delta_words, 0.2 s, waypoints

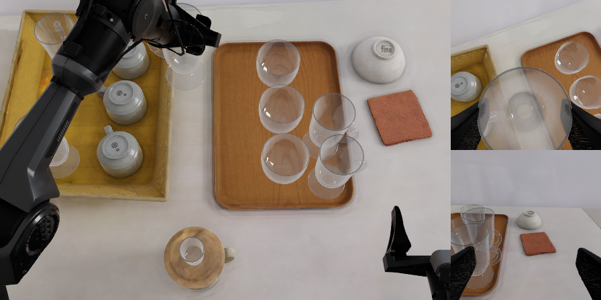R 295 661 181, 2 21 98, 100 -3 -1, 100. L -76 593 459, 21 84 50, 93 -2 -36, 70. Camera 863, -1 92 40, 100 1 0

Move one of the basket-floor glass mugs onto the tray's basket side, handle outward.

R right 0 L right 35 up 8 away 8 tipaway 4 ccw 4 tipright 1 close 18
